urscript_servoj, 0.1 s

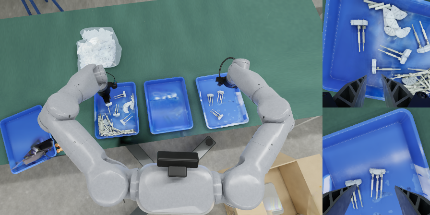R joints -1 -55 -40 -57 147 44 -27, 540 -296 110, 14 -2 -99, -15 -99 0, 52. L joints -12 -46 56 -71 -53 24 -45, 444 357 115, 0 0 -100, -93 -38 0, 20. Camera -2 44 1268, 33 1 -94, 4 -100 0
servoj([-0.0126, -0.9552, -0.6922, -0.9893, 2.5698, 0.7601, -0.4710]) # right
rq_move(95) # right
servoj([-0.2032, -0.8001, 0.9813, -1.2371, -0.9197, 0.4220, -0.7865]) # left
rq_move(192) # left

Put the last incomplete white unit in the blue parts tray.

halt
